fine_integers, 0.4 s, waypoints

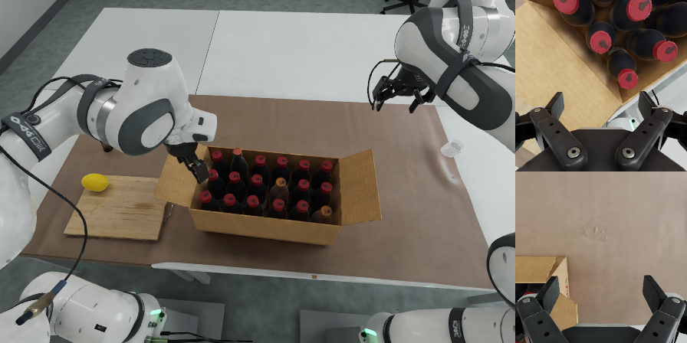R 550 -347 332, 0 -1 -100, -4 -100 1, 88. L 344 210 275, -3 3 -100, -69 -72 0, 88. Camera -7 -3 871, 52 5 -85, 7 -100 -1
55038,-34699,33186,31275,-675,52,8760,34405,21012,27496,-28977,11610,611,8760

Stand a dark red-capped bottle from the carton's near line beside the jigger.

55038,-34699,33187,31275,-675,52,8760,30806,18505,23054,-28384,13404,62,8760
